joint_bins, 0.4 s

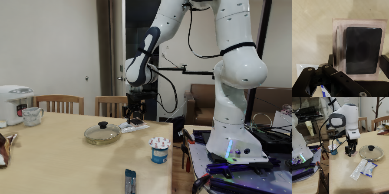R joints 2 12 -20 -145 8 153 22, 423 -149 92, -5 0 -100, 72 69 -3, 78. Camera 252 618 420, 14 -96 -23, -99 -15 2

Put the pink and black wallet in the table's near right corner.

106 129 127 123 134 134 85 107
